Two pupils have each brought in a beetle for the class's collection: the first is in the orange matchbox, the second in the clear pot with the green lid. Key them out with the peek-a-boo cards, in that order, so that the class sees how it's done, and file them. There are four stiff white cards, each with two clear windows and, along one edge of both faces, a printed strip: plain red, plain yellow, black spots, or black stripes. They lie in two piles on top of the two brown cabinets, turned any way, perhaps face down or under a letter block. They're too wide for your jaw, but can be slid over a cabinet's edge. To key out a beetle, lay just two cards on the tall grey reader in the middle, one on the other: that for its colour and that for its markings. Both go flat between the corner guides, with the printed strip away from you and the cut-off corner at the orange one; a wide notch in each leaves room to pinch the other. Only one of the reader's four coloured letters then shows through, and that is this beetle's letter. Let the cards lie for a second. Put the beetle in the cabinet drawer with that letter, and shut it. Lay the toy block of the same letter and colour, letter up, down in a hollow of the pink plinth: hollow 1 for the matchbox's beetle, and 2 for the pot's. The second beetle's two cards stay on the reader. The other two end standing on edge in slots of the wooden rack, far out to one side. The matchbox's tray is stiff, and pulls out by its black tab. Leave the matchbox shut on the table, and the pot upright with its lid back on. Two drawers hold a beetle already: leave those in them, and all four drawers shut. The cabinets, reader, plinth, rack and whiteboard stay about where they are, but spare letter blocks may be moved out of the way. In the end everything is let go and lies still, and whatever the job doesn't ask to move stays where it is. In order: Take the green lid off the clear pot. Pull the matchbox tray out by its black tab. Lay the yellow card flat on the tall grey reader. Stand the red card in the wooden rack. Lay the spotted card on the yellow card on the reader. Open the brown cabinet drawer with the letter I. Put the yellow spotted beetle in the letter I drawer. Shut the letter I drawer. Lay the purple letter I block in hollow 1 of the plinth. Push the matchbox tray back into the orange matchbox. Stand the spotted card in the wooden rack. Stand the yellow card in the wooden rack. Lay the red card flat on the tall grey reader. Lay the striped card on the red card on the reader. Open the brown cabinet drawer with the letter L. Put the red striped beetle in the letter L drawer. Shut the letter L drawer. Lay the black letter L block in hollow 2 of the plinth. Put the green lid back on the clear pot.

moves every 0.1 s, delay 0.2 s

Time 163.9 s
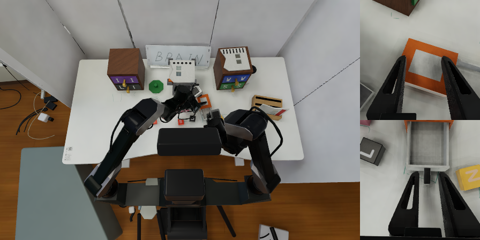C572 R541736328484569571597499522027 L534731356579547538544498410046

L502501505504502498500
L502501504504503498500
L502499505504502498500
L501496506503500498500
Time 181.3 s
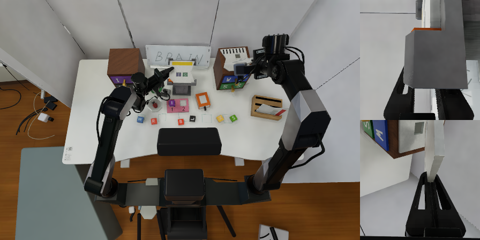C572 R579671368499577563483438576005 L495708386581500559500600500025

R526494483492511496496
R521494489495508497496
R520496491495508496496
R524501485491511495496
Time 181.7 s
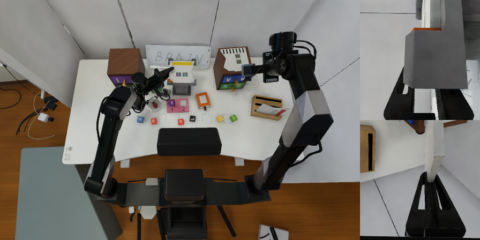C572 R588670361511585552490449585005 L495708386581500559500600500025

R529507483488512493496
R528510485488511493496
R528515487488511493496
R528518488488511492496
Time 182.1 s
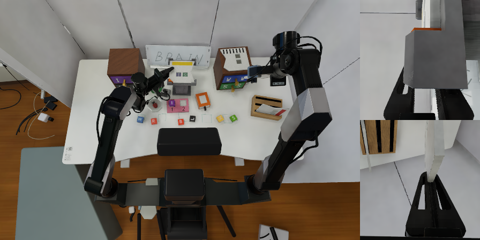C572 R598673353526591533500466594005 L495708386581500559500600500025

R527523490487511491496
R526526492487510491496
R516517497492506495496
R515519498492505495496
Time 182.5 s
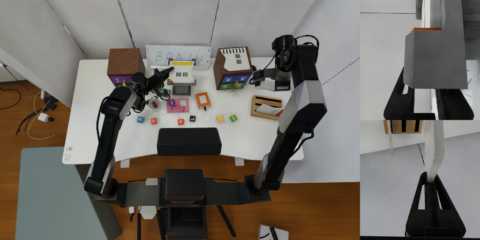C572 R607680348539591513509482598005 L495708386581500559500600500025

R519522496491507493496
R518521496492506494496
R513523498494504496496
R510521500496503496496
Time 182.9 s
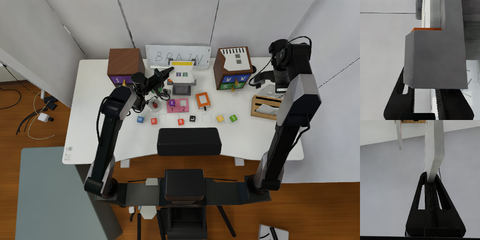C572 R614690346547588497516495599005 L495708386581500559500600500025

R509518501497503496496
R508515500498502497496
R507512500499502498496
R506505500
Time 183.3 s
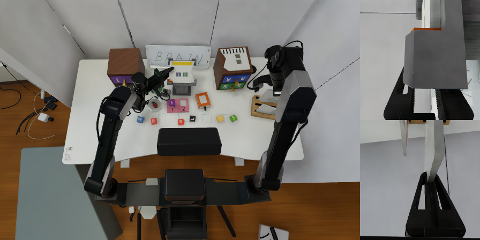C572 R616697345550586490519500598005 L495708386581500559500600500025

R505503501
R504504502
R503505501
R503505501
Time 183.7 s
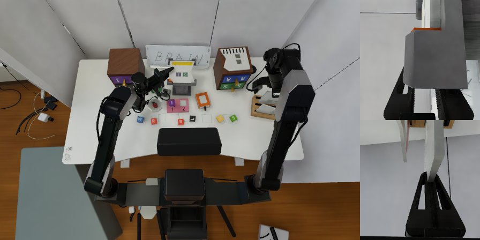C572 R617701345551585488520502598005 L495708386581500559500600500025

R503504501
R503503501
R503500501
R503497501
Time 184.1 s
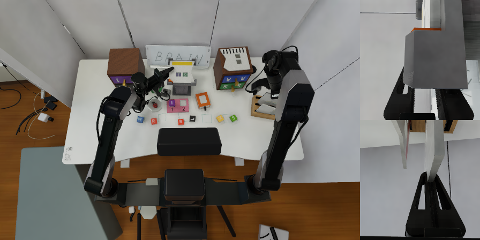C572 R617704345551585488520502598005 L495708386581500559500600500025

R503496502
R503496502
R503497501
R502498501
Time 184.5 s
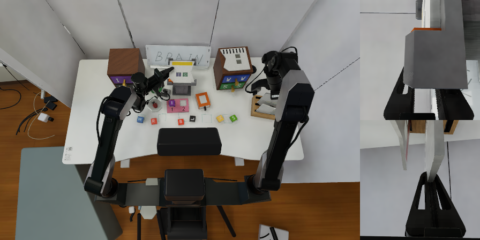C572 R617704345551585488520502598005 L495708386581500559500600500025

hold
hold
hold
L500500500500500500476
L500500500500500500476
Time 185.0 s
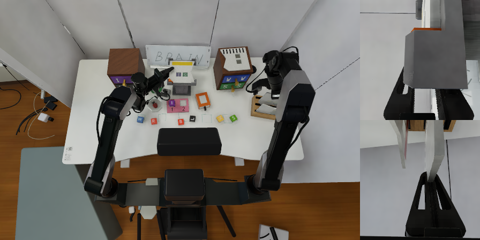C572 R618704345551585489520500598005 L495708386581500559500600500025

L499500501500500500489
hold
hold
hold
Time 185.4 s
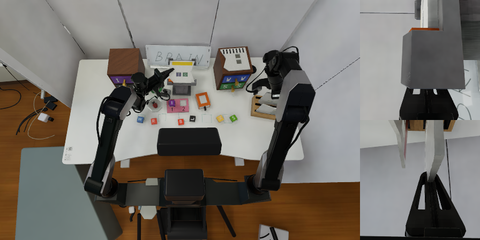C572 R618703345551585489520500598005 L495709386581500559500600500005

L500491500
L500484499
L500478499
L500473500
L500477500
L500485500
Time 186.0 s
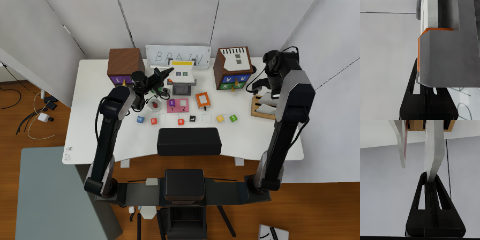C572 R618703345551585489520500598005 L495705386581502559499600498005

L500492499
L501495499
L501494500
L501494500
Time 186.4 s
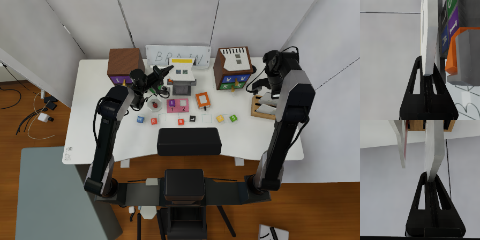C572 R618703345551585489520500598005 L495703386581501559499600499005

L501494500
L500496500
L500498500
hold
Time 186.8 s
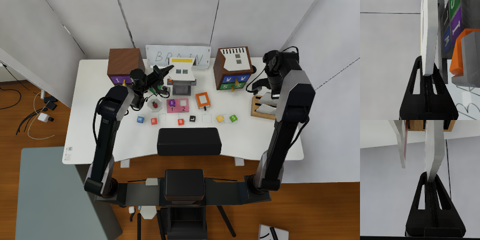C572 R618703345551585489520500598005 L495702386581501559500600499005

hold
R500502499
R500504499
R500506499
R500507499
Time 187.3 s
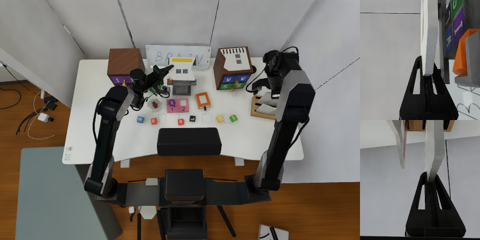C572 R618704345551585489520500598005 L495701386581500559500600500005

R499508499
R499508499
R499507499
R499507500
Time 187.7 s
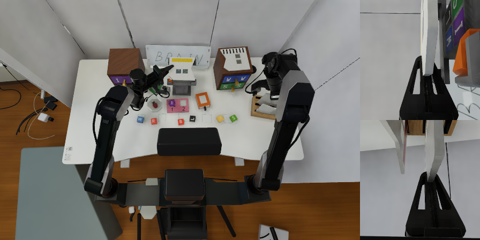C572 R618706345551585489520500598005 L495701386581500559500600500005

R498508500
R498509500
R498509500
R498508500
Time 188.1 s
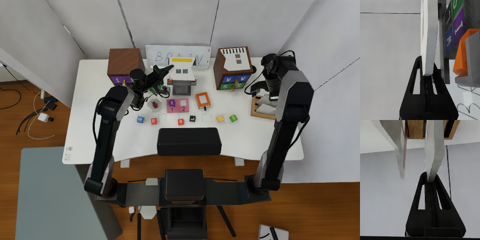C572 R618709345551585489521500598005 L495701386581500559500600500005

R498508500
R498509500
R499509500
R499509500
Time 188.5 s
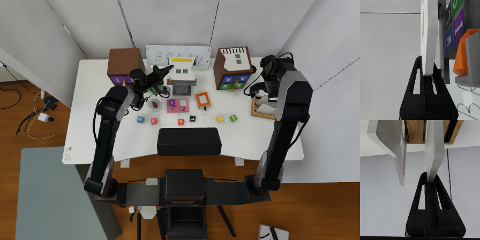C572 R618712345551585489521500598005 L495701386581500559500600500005

R499508500
R499505500
R498502499
R498501500
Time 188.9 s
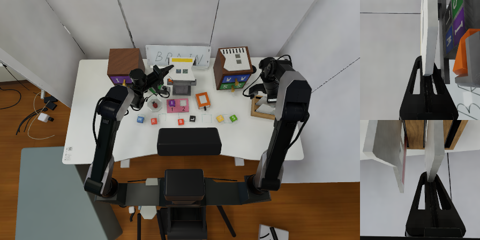C572 R618715345551585489521500598005 L495701386581500559500600500005

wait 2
R499502500
hold
R499501500500499500520
R499501500500499500520
R500501499499499500514
hold
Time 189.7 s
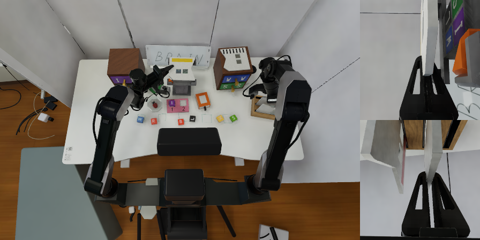C572 R618715345552585489521500598017 L495701386581500559500600500005

hold
hold
hold
R495491501 L498494497498503497496
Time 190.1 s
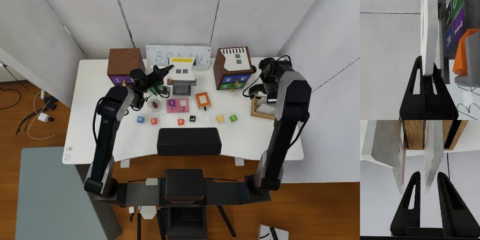C572 R618715345552585489521500598024 L495701386581500559500600500005

R490483502 L495488494495506495496
R481474507503500503500 L495479491493510493496
R474469509505501506500 L494473491491511491496
R469472512508499511500 L498472491490510491496
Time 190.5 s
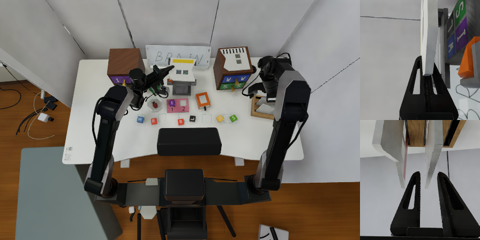C572 R615710346551585489521501598024 L495699383586499551506600492005

R467479514510497516500 L502475491490510491496
R481488508506498510500 L501484494494506495496
R481486507506497509500 L504488495494506496496
R472484508508496513500 L508487492490509494496
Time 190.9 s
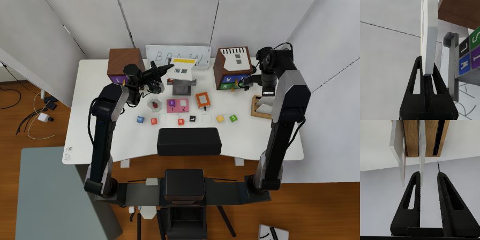C572 R604702350536593499520494598024 L496690379592495540515597479005

R478486507506497510500 L506489495493506495496
R479482506507497510500 L508491496493506495496
R473481506507496513500 L513491492489509494496
R479484505506497510500 L511494494492507496496
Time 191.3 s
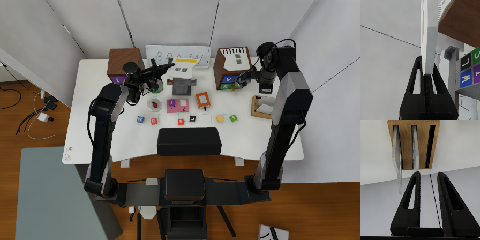C572 R595697352521598507517490598024 L498686377594492532519592465005

R479481504507496510500 L512495494492506497496
R474478504507495513500 L515494493488508496496
R477480503506496510500 L514495493491507496496
R478479502506496510500 L515495494491507496496
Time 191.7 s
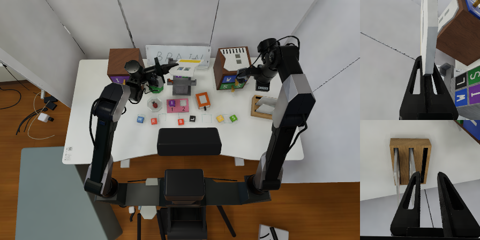C572 R584691354503599516513484598024 L503683374597490523521584450005

R474476501507495513500 L517496493488508496496
R478479501506495510500 L515497493491507497496
R479476500506495510500 L517498492491507498496
R475474498507494512500 L519498492488508497496
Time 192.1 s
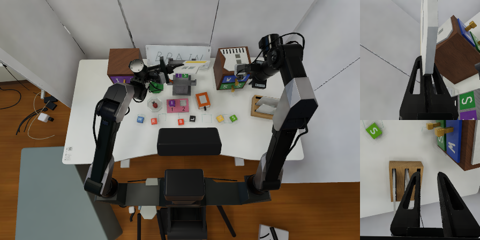C572 R576683355488597523510478597024 L508681372598487515520576438005

R479477498506495510500 L518498493490508498496
R478474496506494510500 L520499492491508498496
R476472496507493512500 L522500491488508498496
R479476495506494510500 L521501491490507498496
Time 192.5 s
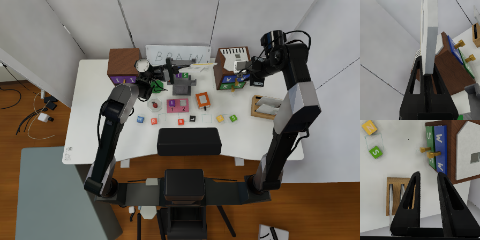C572 R568675354473592528507473596024 L514679369599485508516567428005

R481474494506494509500 L524502489490508498496
R478470492506493511500 L528503488489509498496
R480473492506494510500 L527504488490508499496
R483475492506494509500 L524506489492506500496
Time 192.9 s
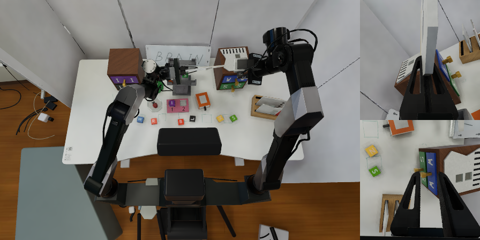C572 R559666352457585531503467594024 L523678366598482501511555417005

R485477491505494508500 L520506492493504500496
R487480492504495507500 L518505493494504499496
R489483493503496506500 L515504494495503499496
R491487494503497505500 L512505496497502500496
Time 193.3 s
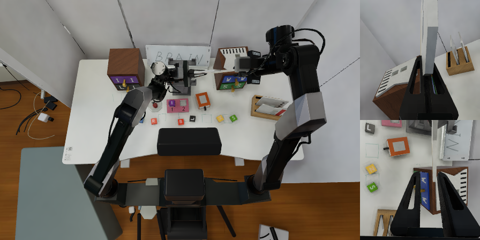C572 R552656349443576532500461592024 L532679361598480494503546411005

R491493497502498503500 L507504498
R491497498502498502500 L502502500
R491500499501498502500
R491501499500499502500
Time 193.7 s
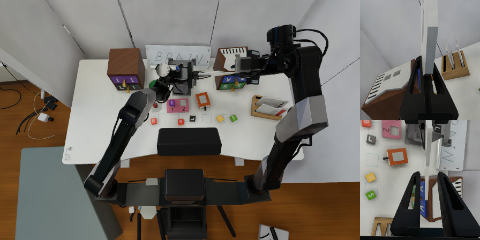C572 R549653347439572532498458591024 L535680360598480492502544410005

R491500499500499503500
R491500499
R494499499501499501500
R497499499
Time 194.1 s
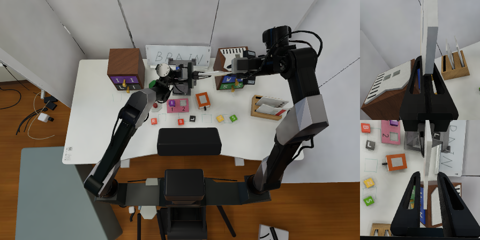C572 R546654347437571532498458591024 L535680360598480492502544410005

hold
hold
hold
hold
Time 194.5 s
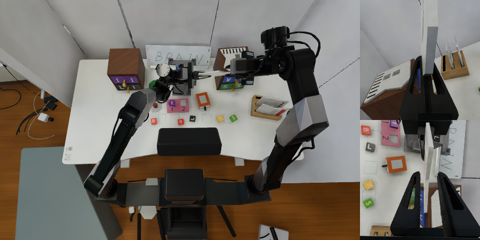C572 R545654347436570532498457590024 L535680360598480492502543410005

R497503501
R495508503
R492512504
R491512504
R491511503
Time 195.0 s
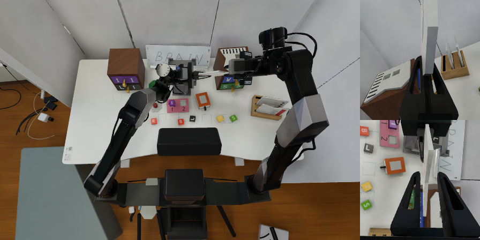C572 R543656348436570532498457590024 L535680360598480492502543410005

R493509503
R494507502
R495506502
R495506502
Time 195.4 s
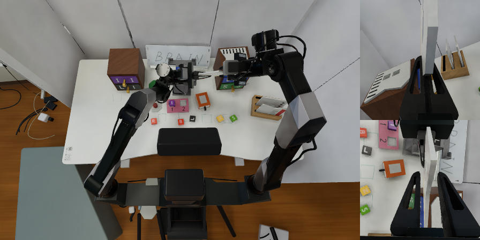C572 R540659350436570532498457590024 L535680360598480492502543410005

R495506502
R495507502
R497505501
R499503501
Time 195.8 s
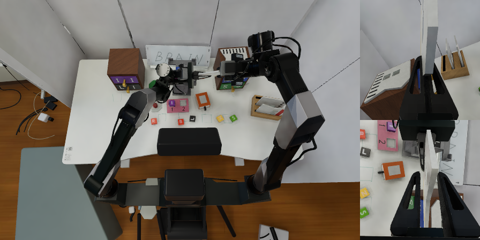C572 R538661351436570532498456590024 L535680360598480492502543410005

hold
hold
hold
R500500500500500500476
R500500500500500500476
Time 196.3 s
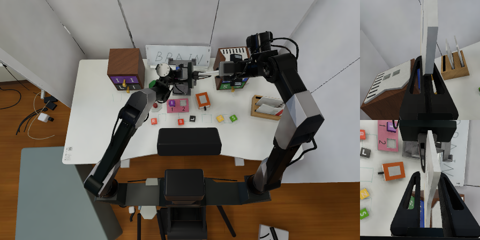C572 R538662351436570532497457590024 L535680360598480492502543410005

R500500500500500500490
hold
hold
hold
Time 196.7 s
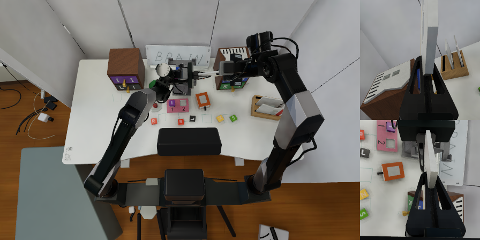C572 R538662351436570532498456590005 L535680360598480492502543410005

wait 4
L501500500500500500524
L501500500499500500524
L500501499500501500517
L500503499
R500498501 L500503499
R500498500 L501503499
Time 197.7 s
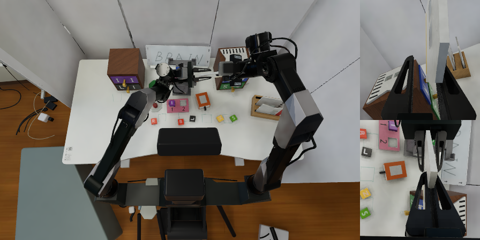C572 R538663351437571531498458591005 L535679360598479493503543410028

L500503499
L485505501
L471507502
L470506505
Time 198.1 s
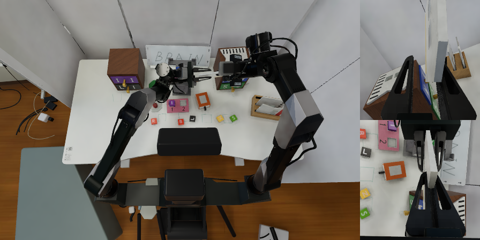C572 R538663351436570532498457590005 L534679359597479491501544410028

R510504504499502498496 L468504506
R520508507498504495496 L466504503
R519509507497504496496 L472504503
R524512508496505495496 L485502504
